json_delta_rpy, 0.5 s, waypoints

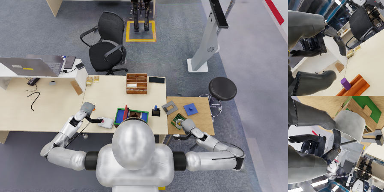R 309 -346 132, 24 -7 -97, 86 48 18, 1, tips 40 135 90, 40 141 113, 15 109 55, -1 115 59, -24 114 57. L 429 384 166, 36 26 -90, -86 47 -21, 37, tips 42 -118 95, 44 -152 129, 17 -105 64, 1 -110 63, -23 -110 63. Camera -118 -38 1402, 48 0 -88, 1 -100 0

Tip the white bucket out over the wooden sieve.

{"right": {"position": {"x": 11.7, "y": 9.8, "z": 9.8}, "rotation": {"roll": 5.5, "pitch": 15.7, "yaw": -10.8}, "grip": 0.00, "thumb": {"thumb_x": 0.2, "thumb_y": -0.3, "thumb_z": 0.5}, "little": {"little_x": 0.0, "little_y": 0.0, "little_z": -0.1}}, "left": {"position": {"x": 0.1, "y": 0.1, "z": -0.1}, "grip": 0.44, "thumb": {"thumb_x": -0.2, "thumb_y": -0.4, "thumb_z": -0.6}, "index": {"index_x": -0.1, "index_y": 0.5, "index_z": -0.1}, "ring": {"ring_x": 0.0, "ring_y": 0.0, "ring_z": -0.1}}}
